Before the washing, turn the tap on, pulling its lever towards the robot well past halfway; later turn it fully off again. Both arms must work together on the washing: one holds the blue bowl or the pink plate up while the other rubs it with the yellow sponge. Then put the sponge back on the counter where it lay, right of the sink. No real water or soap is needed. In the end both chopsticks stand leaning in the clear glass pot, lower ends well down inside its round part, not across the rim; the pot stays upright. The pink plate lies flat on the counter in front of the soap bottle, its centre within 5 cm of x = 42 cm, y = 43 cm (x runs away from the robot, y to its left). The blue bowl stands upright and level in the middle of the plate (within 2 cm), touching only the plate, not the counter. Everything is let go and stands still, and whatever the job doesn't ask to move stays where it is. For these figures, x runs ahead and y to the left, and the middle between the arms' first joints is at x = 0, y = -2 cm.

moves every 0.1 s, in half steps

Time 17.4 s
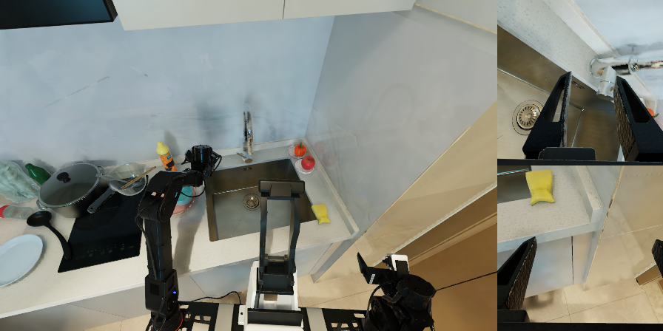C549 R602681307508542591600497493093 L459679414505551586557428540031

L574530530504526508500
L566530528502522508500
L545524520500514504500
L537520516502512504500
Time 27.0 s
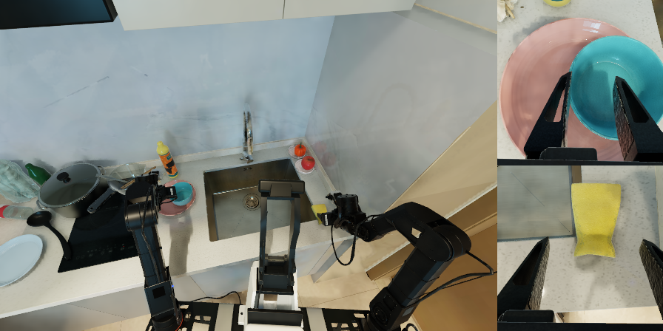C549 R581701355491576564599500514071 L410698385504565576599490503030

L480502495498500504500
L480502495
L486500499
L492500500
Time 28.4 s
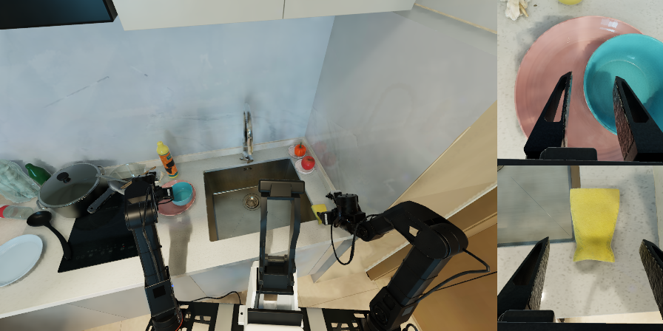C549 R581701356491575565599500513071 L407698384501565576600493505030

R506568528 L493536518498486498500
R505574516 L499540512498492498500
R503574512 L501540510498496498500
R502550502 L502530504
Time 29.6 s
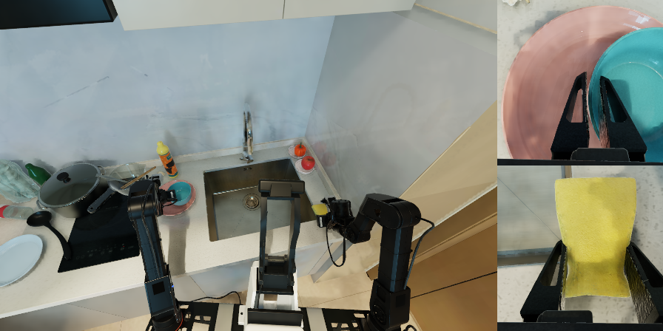C549 R582719362492575566599500513042 L405709388496565576599493512006

R492468492 L508458498
R485428491 L512412499500502500495
R476418501502492500490 L538410508506508504495
R469424520508488502490 L559424517512514507495
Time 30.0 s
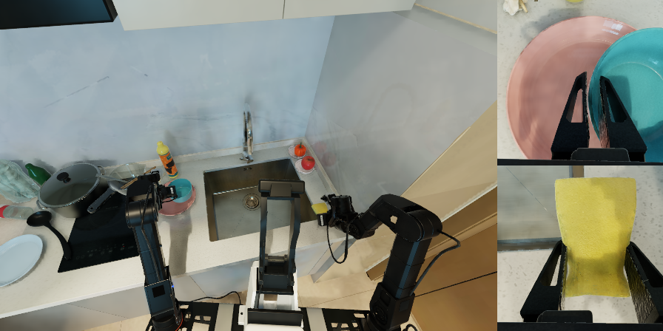C549 R580711359490578562599500515042 L407701387497568574599493512006

R471446516506488500490 L569456508506516504495
R469460514504484498490 L570474504504516504495
R465464516504482500490 L574482506504516506495
R463468516502480500490 L580484506504518504495
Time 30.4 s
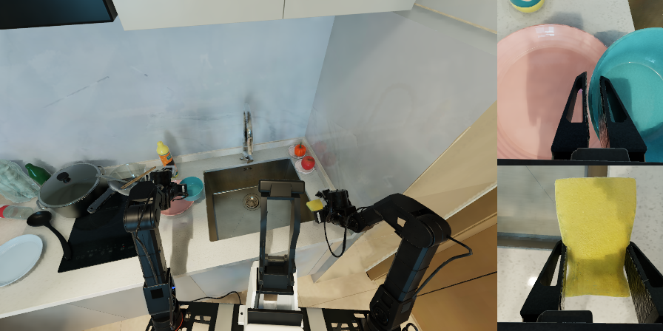C549 R573705360484580558596498528042 L423697388503567575600496499006

R473472514504486500490 L558486505504514502495
R473472514504486502490 L558488503504512504495
R467472512502482500490 L566488502502514506495
R463468516502480500490 L582486503504520504495
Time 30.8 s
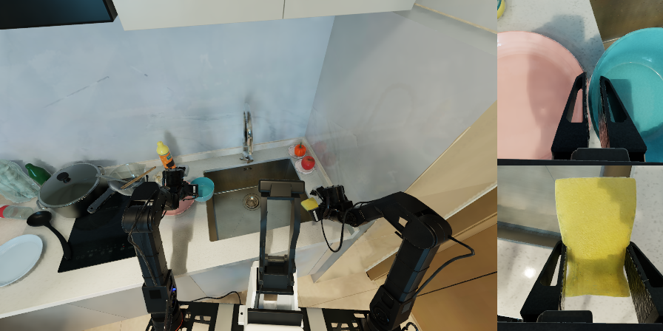C549 R568702361478581554592498540042 L436697388508567574599499490006

R471470516504486502490 L556486505504512502495
R473472514504486500490 L556486507504512502495
R467474512502482500490 L566486506504514504495
R461470514502480500490 L580486506504518504495
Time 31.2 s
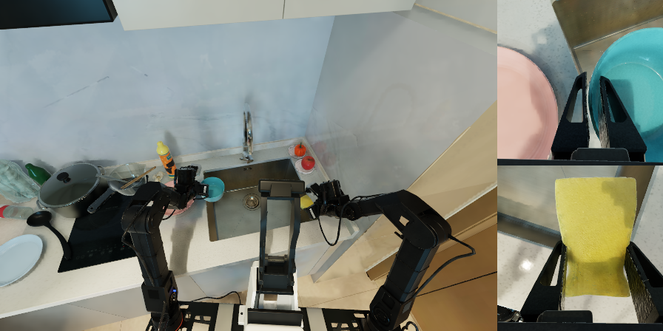C549 R562698362473582550586497551042 L448695388513566574598501481006

R473474514504486500490 L558490505504514502495
R471476512502486502490 L558492505504512502495
R467476512500482500490 L566492506502514504495
R461472514502480500490 L582490505502518502495
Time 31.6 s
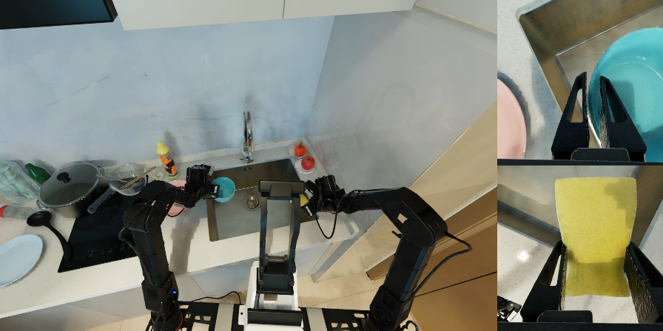C549 R557696362469583546580497560042 L459694389518566573596503473006

R471476514504486502490 L558492507502512502495
R471476512502486502490 L558494505502512502495
R467474512500482500490 L566494504502514504495
R461470514502480500490 L580492506504518504495
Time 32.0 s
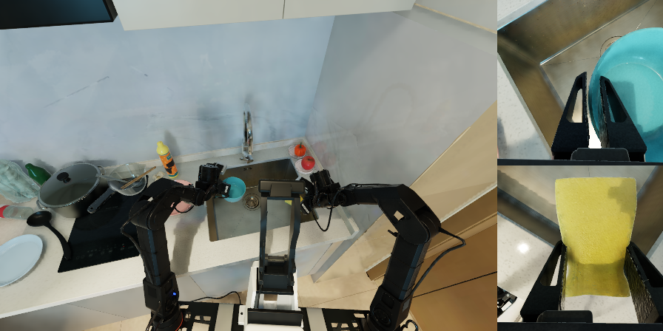C549 R551692363464585540571497570042 L473693389524566571593506463006

R471474514504488500490 L558494505502512502495
R471476512502486500490 L556494505502512502495
R467476512500482500490 L566494506502514504495
R463472514502480502490 L580492506502516504495
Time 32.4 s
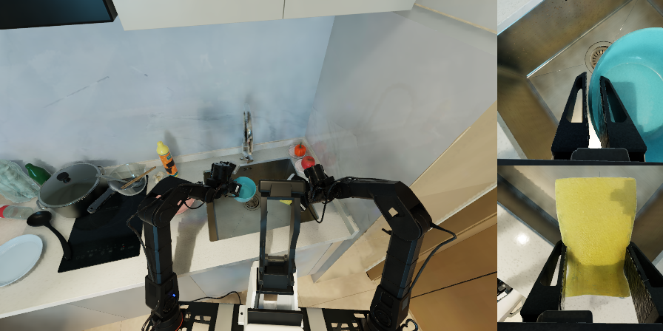C549 R545689364461586534562498578042 L485693390529566570589509455006

R471476514502486502490 L558496505502512502495
R471476512502488500490 L558496505502512502495
R467474512502484500490 L566494504502514504495
R465472512502482500490 L574492504502516502495
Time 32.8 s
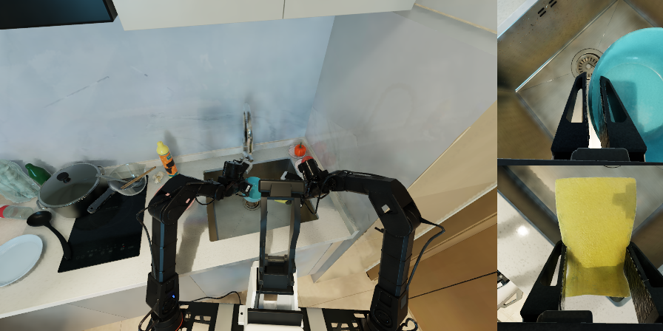C549 R540687364459587527553498585042 L497692390533566567584512447006

R471476514502486502490 L560494503502512502495
R471490518504492502490 L530498504
R471500522 L512498503
R473506522 L500496504
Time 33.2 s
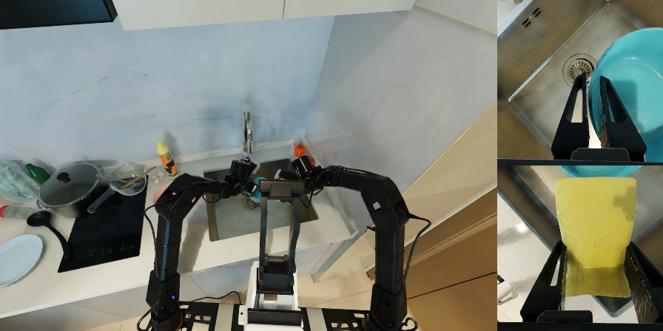C549 R536686366458587525548498588042 L503692390535567566582512444006

R479504519 L500494504
R483500517 L500494504
R485498515 L500494502
R485498515 L500496502
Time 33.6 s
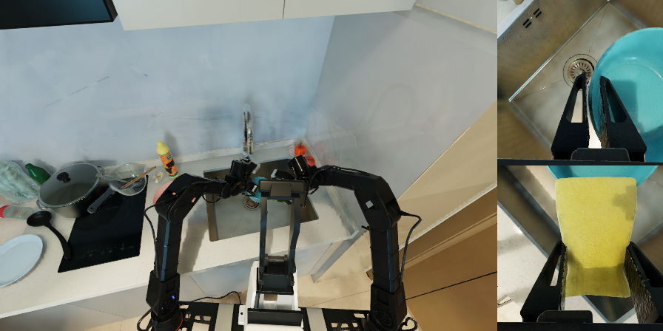C549 R532688369458587525548498588042 L503692391535567566582513444006

R485498515
R485498515
R489496513
R494494508
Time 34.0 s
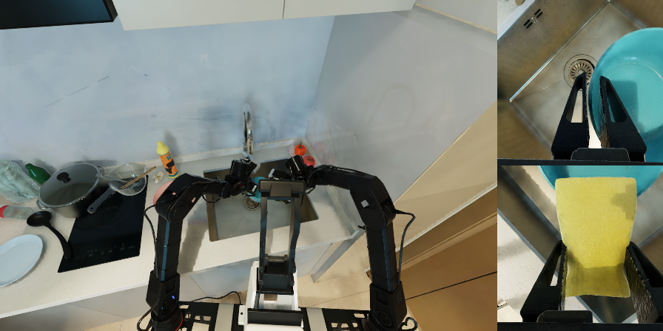C549 R530689370458587525548498588042 L503692391535566566582513444006

R496492506
R496490506
R496490506
R496490506
R498494504
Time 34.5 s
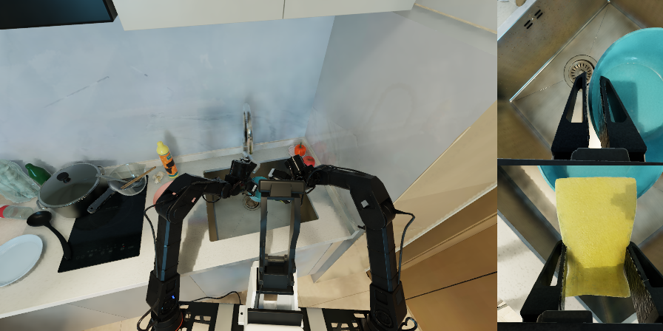C549 R530689370458587526548497588042 L503692391535566566582513444006

R500494504
R498496504
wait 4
R498514502
R496530504
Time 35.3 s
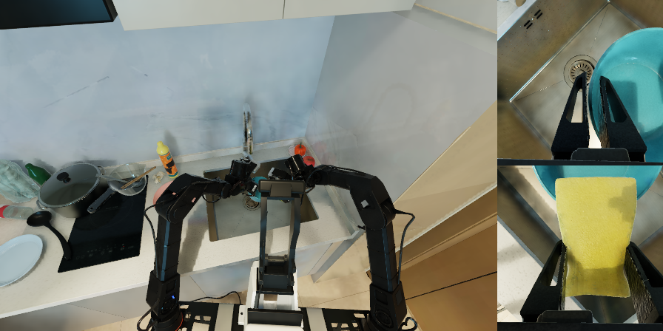C549 R529689371457586527548496587042 L503692391535566566582513444006

R509524522500488498490
R524514539500476496490
R522506527500492498490
R510508501498510498490
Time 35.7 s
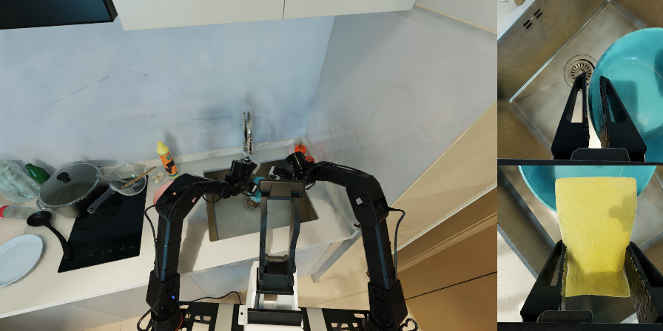C549 R530691375454585524540496591042 L503692391535566566582513444006

R488512465496522498490
R475512443494532500490
R481512451494518500490
R486510467494506500490
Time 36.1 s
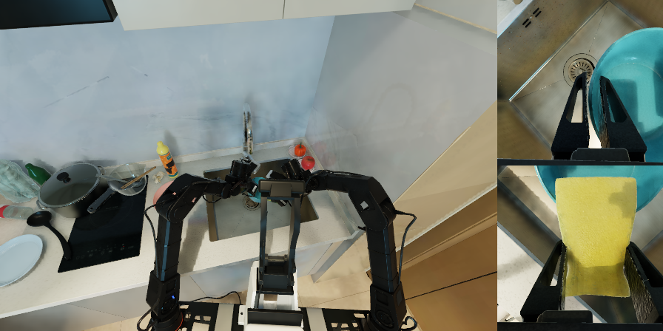C549 R527691369457585530556498583042 L503693391535567566581513443006

R491510478494508498490 L500496502
R506508502498490496490
R521508525502472496490
R537510544502472494490
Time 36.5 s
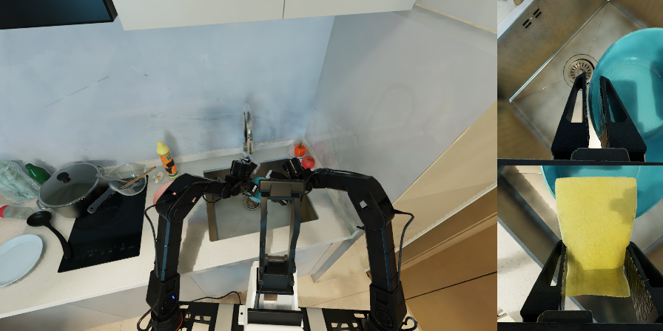C549 R528691371455585527546497589042 L503692391535567566581513443006

R541508554502474492490
R524508527500492496490
R508512500498510498490
R490514465494524498490
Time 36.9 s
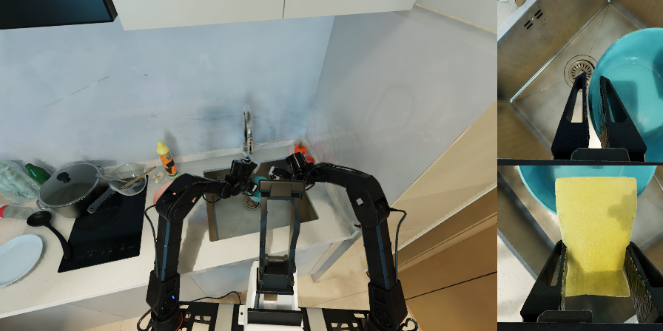C549 R530691375455585527545496589042 L503692391535566566582513444006

R475514441492532500490
R481514451494516500490
R486512465494504498490
R493512476494508498490
